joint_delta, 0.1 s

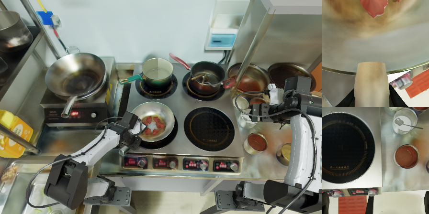R joints -14 77 98 -85 -5 -11, 270 -349 463, 44 -2 -90, -4 -100 0, 98. L joints -21 75 44 -42 3 10, 240 195 228, 25 -16 -96, -53 -85 0, 27. Camera -131 45 1083, 57 3 -82, 4 -100 -1

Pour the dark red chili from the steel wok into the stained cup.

L500490526466500500473
